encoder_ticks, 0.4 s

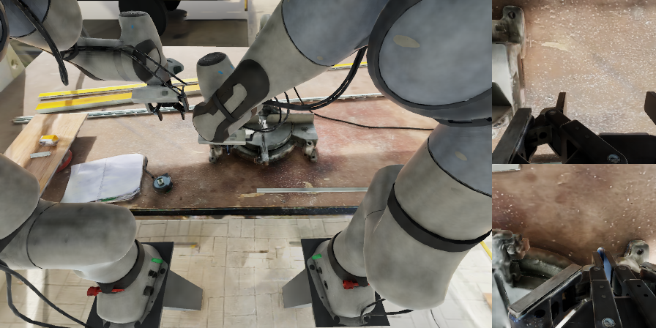R joints 66 6 -23 -137 -3 143 49, 369 30 120, 4 -4 -100, 6 100 -4, 8. L joints 0 0 -7 -136 0 137 -9, 492 245 164, 0 1 -100, -3 100 1, 82. Camera -124 -26 705, 59 -1 -81, -2 -100 -1
2803,2111,1788,486,2018,3675,2608,8,2048,2045,1969,499,2049,3603,1946,82

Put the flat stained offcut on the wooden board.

2839,1978,1822,318,1934,3733,2724,0,2048,2046,1969,499,2049,3603,1946,82
